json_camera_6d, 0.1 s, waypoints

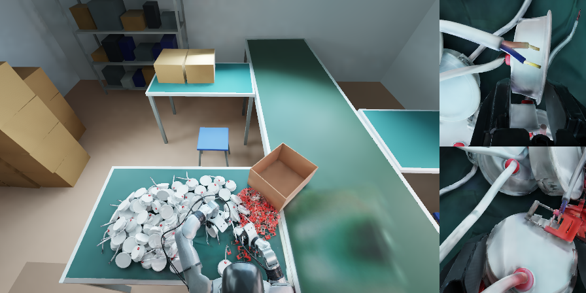R 107 445 1013, -56 -11 82, 78 -39 48, 62. L -45 412 1003, -8 76 64, -69 42 -59, 24. Camera 1085, -1 -65 -76
{"right": {"position": [0.107, 0.445, 1.013], "rotation": [-0.268, -0.913, -0.307, 0.784, -0.391, 0.481], "gripper": 0.062}, "left": {"position": [-0.045, 0.412, 1.003], "rotation": [0.717, 0.491, -0.494, -0.693, 0.422, -0.585], "gripper": 0.024}}

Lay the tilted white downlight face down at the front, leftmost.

{"right": {"position": [0.111, 0.455, 1.001], "rotation": [-0.281, -0.886, -0.370, 0.784, -0.434, 0.443], "gripper": 0.050}, "left": {"position": [-0.042, 0.403, 0.997], "rotation": [0.715, 0.495, -0.493, -0.697, 0.454, -0.555], "gripper": 0.011}}
